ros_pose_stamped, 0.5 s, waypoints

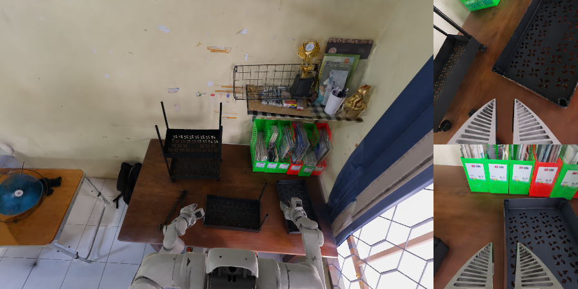R 497 -367 92, 70 8 -71, 11 -99 0, 39. L 412 178 109, 62 -17 -76, -74 -45 -50, 28. Camera -103 43 1389, 62 3 -78, 7 -100 2
right_pose: {position: {x: 0.4970, y: -0.3666, z: 0.0920}, orientation: {x: -0.922, y: -0.052, z: -0.383, w: 0.021}}
right_gripper: {position: 0.0391}
left_pose: {position: {x: 0.4121, y: 0.1780, z: 0.1089}, orientation: {x: -0.784, y: 0.516, z: -0.328, w: 0.105}}
left_gripper: {position: 0.0276}

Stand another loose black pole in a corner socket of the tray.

right_pose: {position: {x: 0.4969, y: -0.3665, z: 0.0919}, orientation: {x: -0.922, y: -0.052, z: -0.383, w: 0.027}}
right_gripper: {position: 0.0401}
left_pose: {position: {x: 0.4587, y: 0.2667, z: 0.0730}, orientation: {x: -0.943, y: 0.128, z: -0.307, w: 0.004}}
